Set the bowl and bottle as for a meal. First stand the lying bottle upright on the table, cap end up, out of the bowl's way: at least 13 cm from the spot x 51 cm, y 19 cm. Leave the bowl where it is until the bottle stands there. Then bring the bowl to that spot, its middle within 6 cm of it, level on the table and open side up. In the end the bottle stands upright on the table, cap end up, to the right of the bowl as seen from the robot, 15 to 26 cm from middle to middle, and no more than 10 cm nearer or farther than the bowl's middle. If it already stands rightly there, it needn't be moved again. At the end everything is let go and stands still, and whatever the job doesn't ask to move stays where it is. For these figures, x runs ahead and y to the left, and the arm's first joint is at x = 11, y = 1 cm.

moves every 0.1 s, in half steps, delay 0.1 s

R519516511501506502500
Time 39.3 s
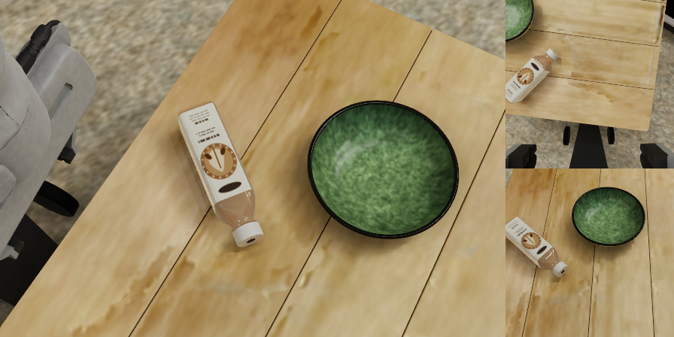C566 R455622298499600500463500407078e351534340

R535532523504512503500
R552546531505518506500
R551546529508520507500
R545538525507520506500
R546538527507522506500
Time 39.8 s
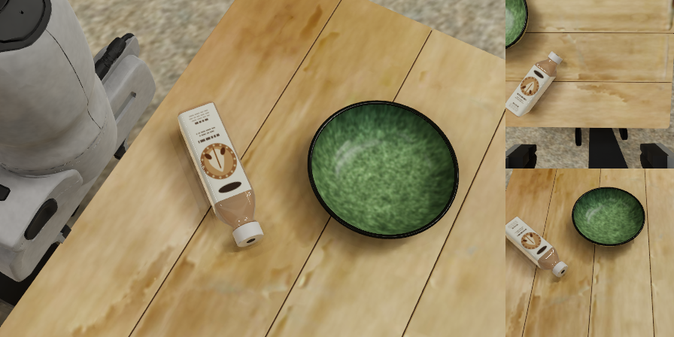C566 R466633305494600506447502415078e366530335

R546542527508526507500
R537532522507520506500
R538534520507520506500
R539536526508526507500
R534534521505518506500
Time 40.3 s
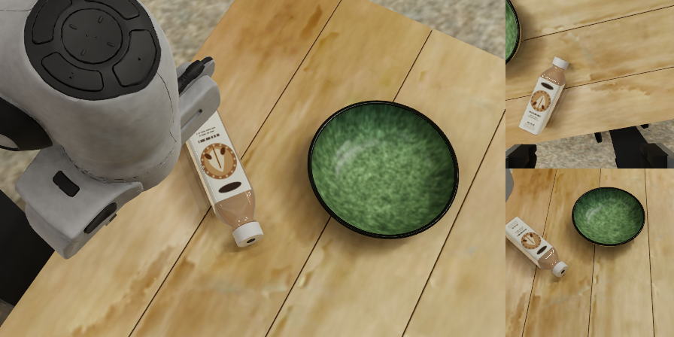C566 R475643312489598515430503429078e383528330

R537536518505518506500
R536536521508526507500
R532532520507520506500
R535540519507518506500
R534538521507524506500
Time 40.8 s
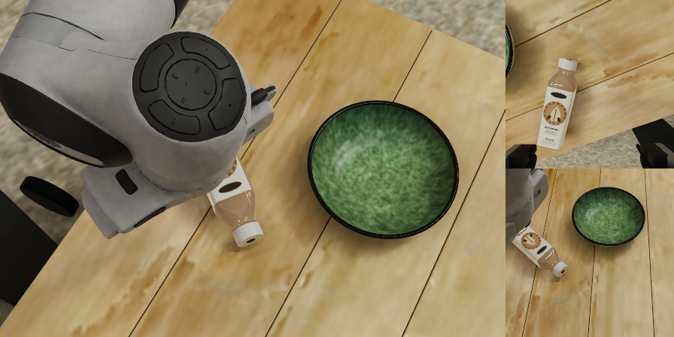C566 R482651316487597522419502442078e397530326

R535540523507520506500
R536548521504516505500
R533544518504518505500
R534546520506518504500
R525536515505512502500
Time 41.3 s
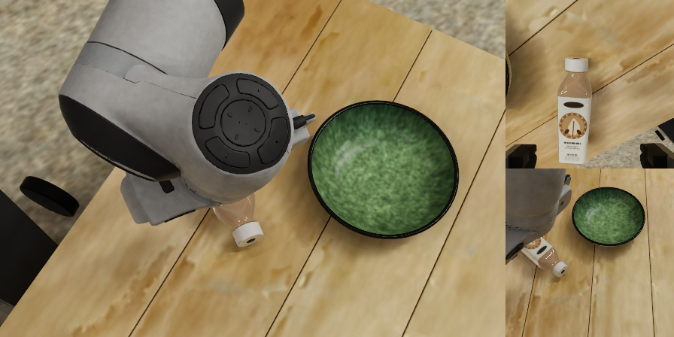C566 R491663322487595530410500457078e410534323

R515526508503506501500
R510524506
R511528506
R511524504500502500500
R508516503
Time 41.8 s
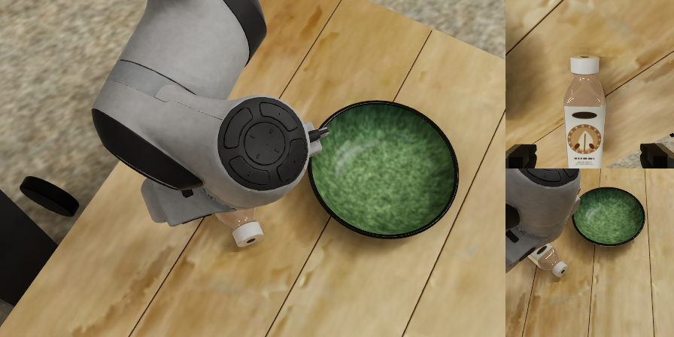C566 R493669323487594531408500460078e417537321

R506512504
R506516504501502502500
R507516501
R507514501
R505508502
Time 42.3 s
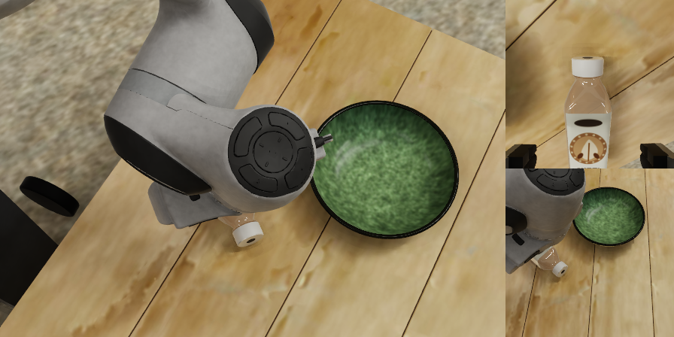C566 R494673324486594531408499461078e420539320

R503504501
hold
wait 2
R498524505
R494542510
R493550512
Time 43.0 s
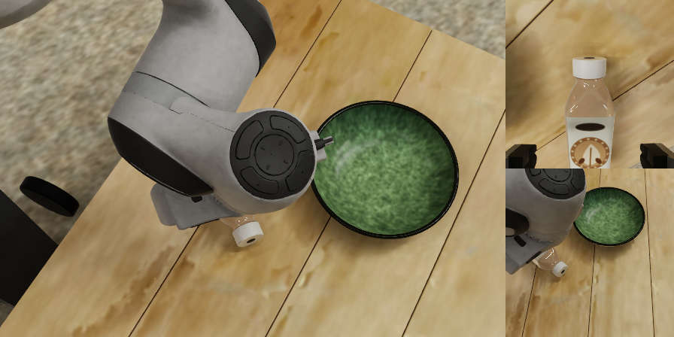C566 R494677325486594532408499461078e423541320

R496526506
R499514503
R497516504
R497524504
R498520505
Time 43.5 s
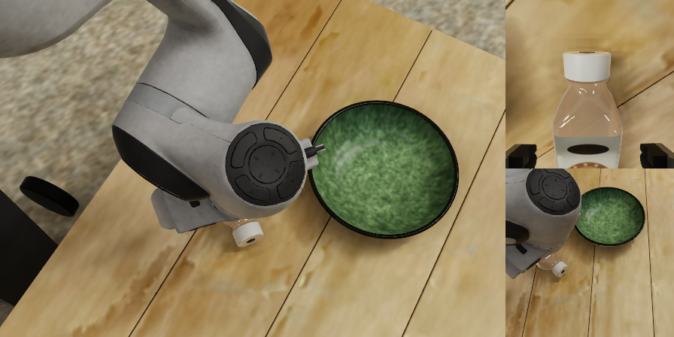C566 R493684326486594531408499461078e428544319

R499514503
R502512504
R501516502
R500516504
R499508503
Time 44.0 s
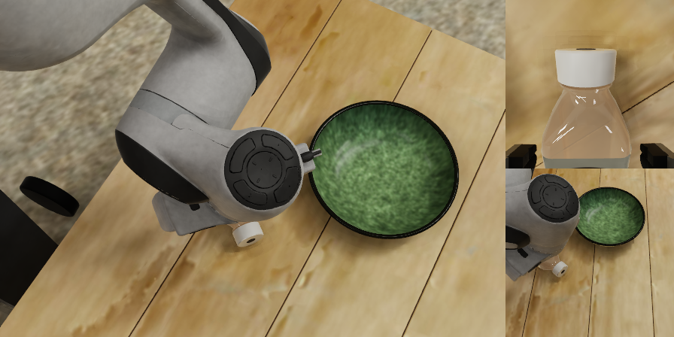C566 R493688327486594531408499461078e430546318

R501502502501500497495
R500498500502500499495
R498498501500500500491
R498500501500500500491
R500500500500500500495
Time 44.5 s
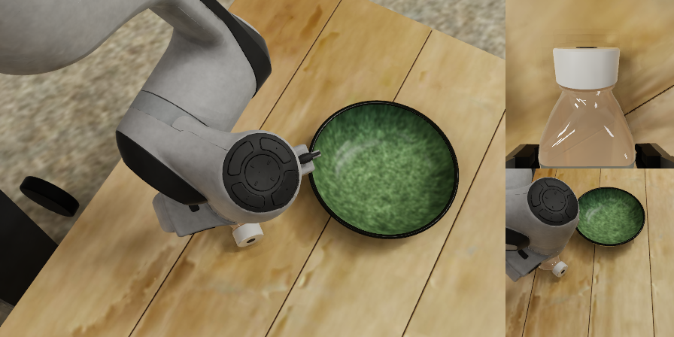C566 R493688327487594532408500461059e431547318

R500500500500500500491
R500500500500500500491
R498500501500500500491
R500500500500500500495
R500500500500500500495
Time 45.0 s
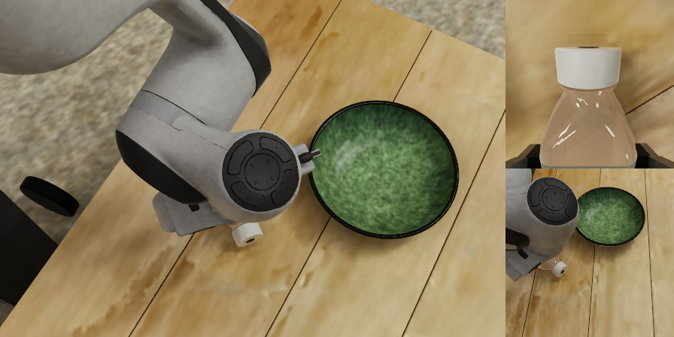C566 R493688327487594532408500461056e430546318

R500500500500500500495
R500500500500500500506
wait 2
R498474496498496496500
R497450495497494495500
R495436489494486483500
R491444486493480477500
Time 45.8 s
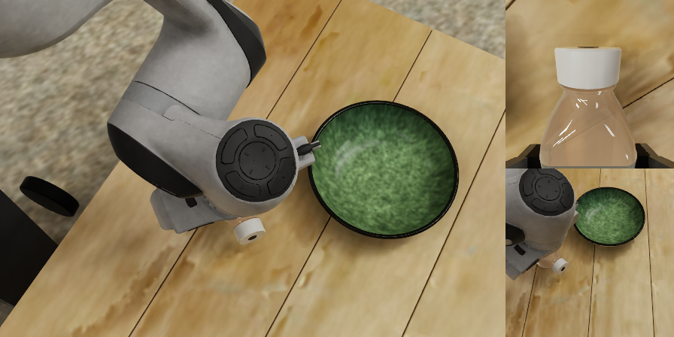C566 R493678325493596528412507454056e423541320

R487462482493478470500
R488466484494478472500
R491466482493478470500
R491468482493478470500
R491472480493478470500
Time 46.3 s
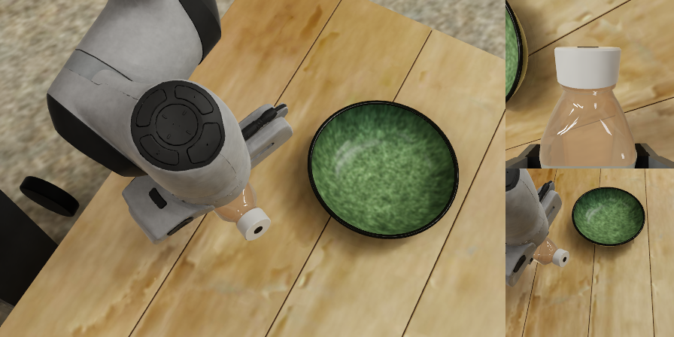C566 R491669320514597521428524435056e411535323

R489476481494476472500
R491476482494476472500
R491478480493478470500
R490480478493478470500
R491480480493478470500
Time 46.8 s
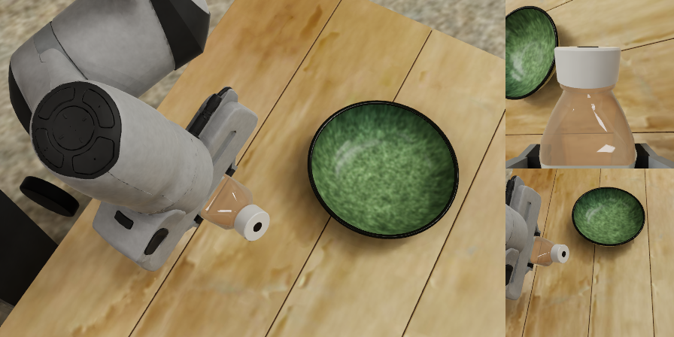C566 R488664315532593519449534420056e405532325

R492480479494478469500
R492482479494478469500
R492484479494476469500
R493482475493476470500
R491484476494478469500
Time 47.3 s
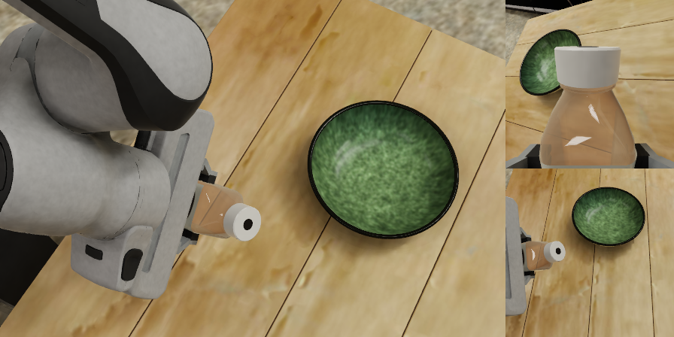C566 R486659308552582522481537409056e399530326

R489484476494478469500
R489486476494476468500
R491486476492476468500
R490488474493478470500
R490490474493478470500
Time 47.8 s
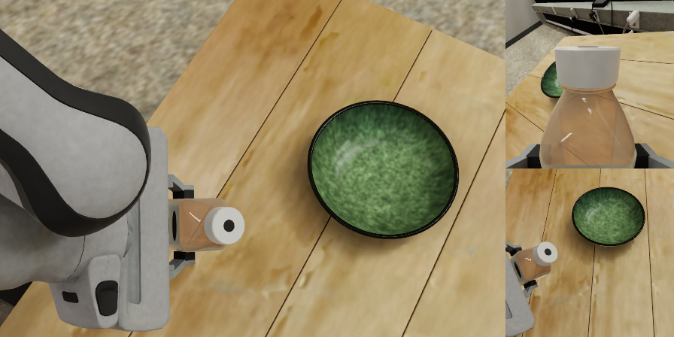C566 R483656302566570529507532406056e395529325

R489490472494478469500
R486492471494476469500
R486494469493476470500
R486496467493476470500
R486498465493476470500
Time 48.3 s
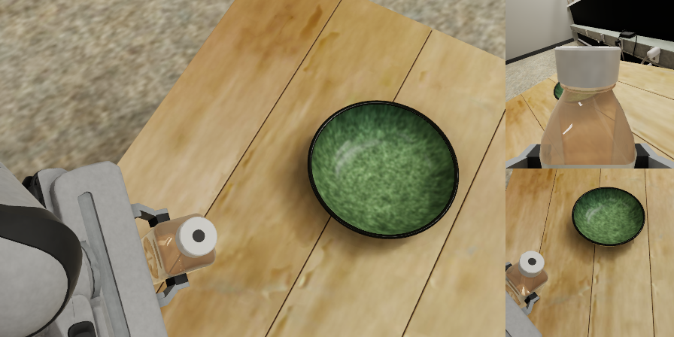C566 R479654294575551541538518409056e395530318

R487500462493476470500
R485508458493478470500
R486512460494480472500
R491510471498486481500
R496512482499492489500
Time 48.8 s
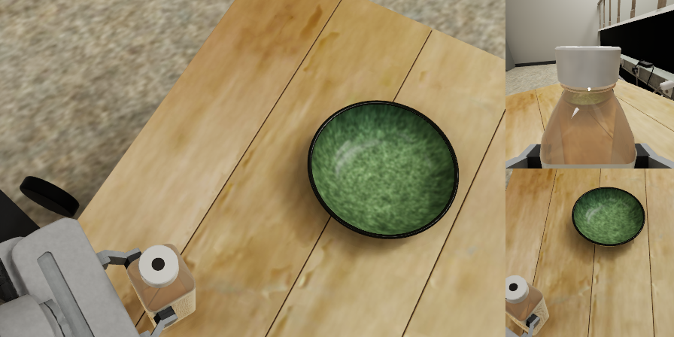C566 R475657285577538552555504416056e399533307

R499514487497496495500
R497516484498498496500
R497514484500496496500
R499508487499496494500
R499510489
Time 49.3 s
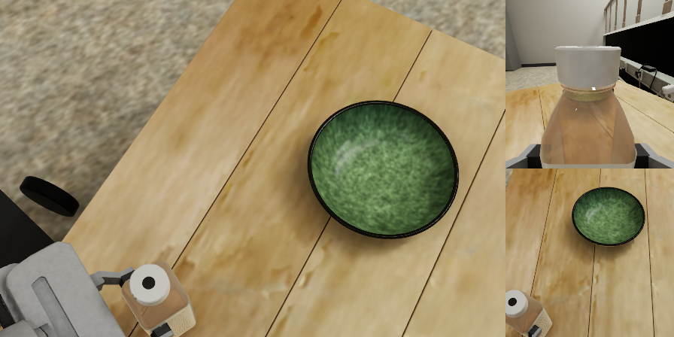C566 R474660283576536554557501418056e402536301

R497510488
R498510490498498496500
R500506491
R501502493
R503498496
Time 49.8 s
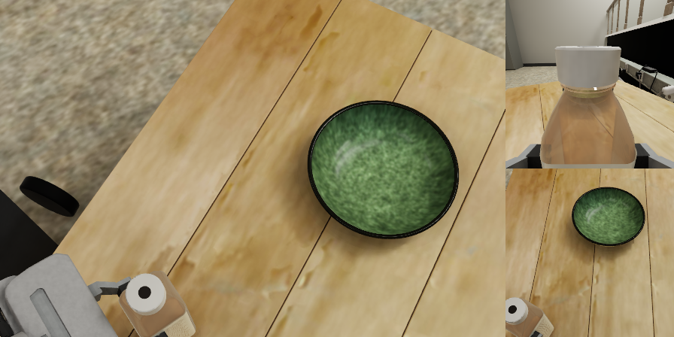C566 R473662281576535554558500418056e403537299

hold
hold
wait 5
R499506498
R500512500
R500514500
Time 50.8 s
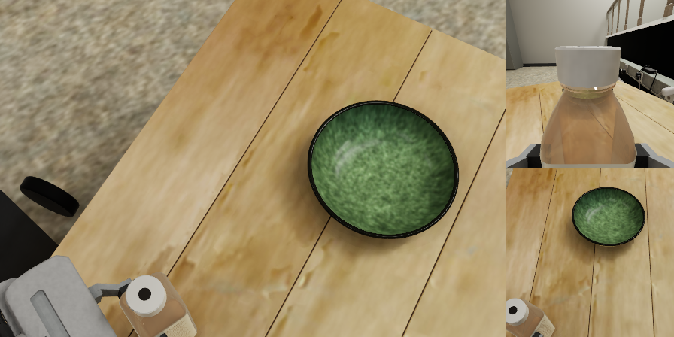C566 R473663281576535554558500418056e404538298

R502514499
R502512499
R502512499
R500508500500500500522
R502502499500500500522
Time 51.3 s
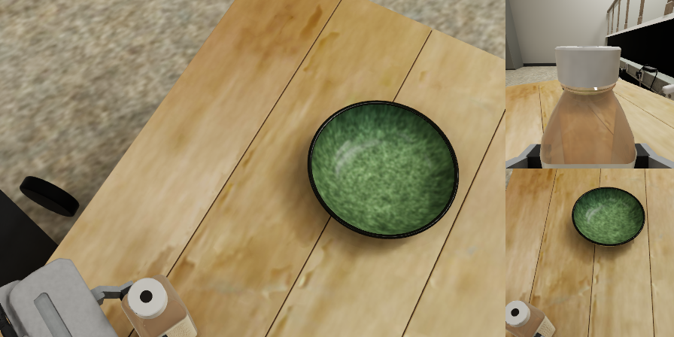C566 R473665281577535554558500418071e405539296

R500500500500500500514
hold
hold
hold
hold
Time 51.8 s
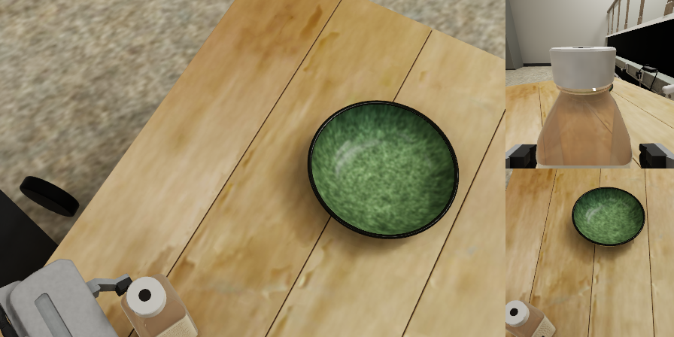C566 R473665281577535554558500418077e402537299

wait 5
R489476492
R477450484
R473412484
R477396493
R500400513496500511500
R515412526491500522500
